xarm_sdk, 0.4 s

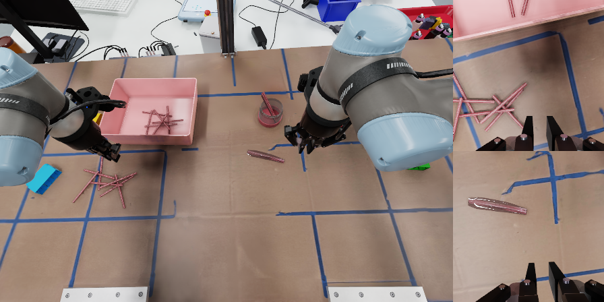R 445 -193 207, -4 -1 -100, -10 -99 1, 16. L 455 325 176, -2 -1 -100, -27 -96 2, 15. Camera 221 -17 704, 41 4 -91, -2 -100 -5
right.set_servo_cartesian([444.8, -193.0, 206.7, 179.4, 2.2, -5.7])
right.set_gripper_position(155)
left.set_servo_cartesian([455.3, 325.2, 176.3, 179.1, 1.1, -15.8])
left.set_gripper_position(149)

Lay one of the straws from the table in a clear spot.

right.set_servo_cartesian([402.7, -139.3, 92.7, 179.8, 0.2, 0.3])
right.set_gripper_position(150)
left.set_servo_cartesian([399.7, 466.8, 115.0, 179.8, -0.1, -30.2])
left.set_gripper_position(146)
